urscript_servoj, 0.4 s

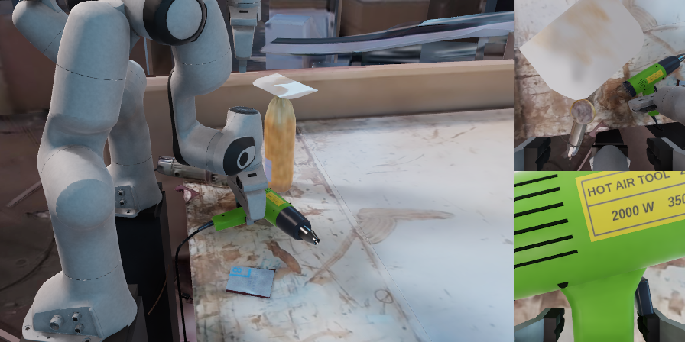R joints 25 18 16 -149 -18 165 85, 306 69 65, -1 0 -100, 29 -96 -1, 62. L joints 2 -45 3 -149 3 103 49, 311 266 404, -3 3 -100, -2 -100 -3, 78. Camera 283 -1026 781, 4 88 -48, 100 -5 0
servoj([0.4282, 0.3089, 0.2801, -2.6037, -0.3102, 2.8828, 1.4863]) # right
rq_move(53) # right
servoj([0.0407, -0.7781, 0.0489, -2.6007, 0.0607, 1.7976, 0.8619]) # left
rq_move(0) # left

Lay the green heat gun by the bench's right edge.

servoj([0.4101, 0.2657, 0.2977, -2.6216, -0.2911, 2.8663, 1.4602]) # right
rq_move(188) # right
